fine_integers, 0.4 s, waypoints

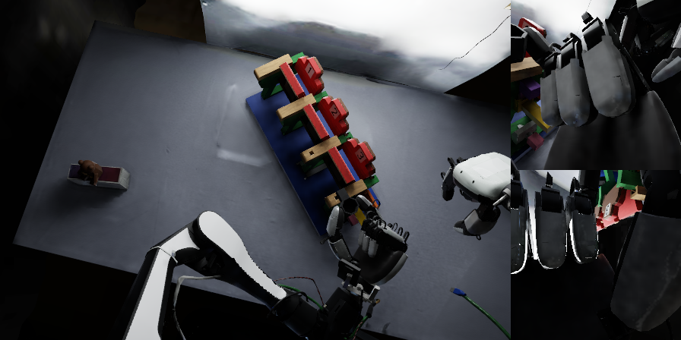R 384 -283 201, -42 46 -78, -89 -39 25, 45, tips 43 108 72, 47 37 78, 26 78 11, 41 75 -2, 54 74 -18. L 341 -90 205, 76 64 -15, 64 -76 1, 29, tips 39 -98 75, 40 -43 78, 23 -72 15, 36 -75 1, 52 -72 -12. Camera 174 47 985, 24 6 -97, 25 -97 0
38440,-28253,20091,-23133,16538,9746,4458,4275,10818,7242,4732,3743,7842,2567,7752,1060,4099,7482,-244,5402,7357,-1818,34128,-9034,20456,-19710,-7316,-16948,2859,3943,-9837,7545,3976,-4297,7797,2341,-7243,1452,3639,-7467,73,5249,-7228,-1174

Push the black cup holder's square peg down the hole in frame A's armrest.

38434,-27976,20110,-23152,16505,9775,5032,4280,10751,7236,4732,3750,7840,2561,7751,1053,4099,7482,-244,5403,7357,-1818,34163,-9003,19989,-19610,-7455,-16950,56,3943,-9837,7544,3976,-4295,7798,2341,-7243,1451,3639,-7467,72,5246,-7228,-1177
